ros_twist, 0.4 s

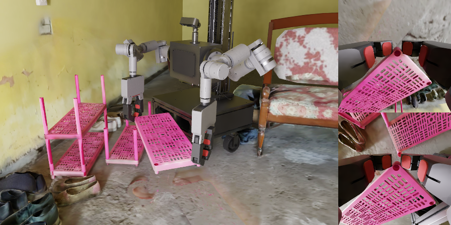R 448 -45 341, 4 2 -100, -90 -43 -5, 3. L 417 604 341, 0 0 -100, 91 41 0, 3. Camera 1239 1547 1042, -52 -78 -34, -83 56 0

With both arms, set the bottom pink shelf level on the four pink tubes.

right_twist: {linear: {x: 0.006, y: -0.060, z: 0.001}, angular: {x: -0.03, y: 0.04, z: 0.01}}
right_gripper: {position: 0.000}
left_twist: {linear: {x: -0.004, y: -0.058, z: -0.001}, angular: {x: 0.01, y: 0.00, z: 0.01}}
left_gripper: {position: 0.000}
